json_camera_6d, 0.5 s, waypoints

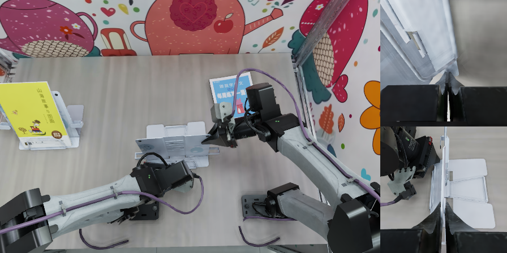R 43 40 691, -94 21 25, -9 -90 42, 3. L -132 135 798, -3 -11 99, -13 99 10, 0. Camera 810, -1 -35 -94
{"right": {"position": [0.043, 0.040, 0.691], "rotation": [-0.318, -0.372, -0.872, -0.094, -0.903, 0.419], "gripper": 0.003}, "left": {"position": [-0.132, 0.135, 0.798], "rotation": [0.991, 0.123, 0.047, -0.127, 0.987, 0.101], "gripper": 0.000}}

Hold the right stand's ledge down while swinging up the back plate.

{"right": {"position": [0.046, 0.035, 0.694], "rotation": [-0.304, -0.348, -0.887, -0.123, -0.909, 0.399], "gripper": 0.000}, "left": {"position": [-0.133, 0.138, 0.798], "rotation": [0.990, 0.131, 0.045, -0.134, 0.989, 0.069], "gripper": 0.000}}
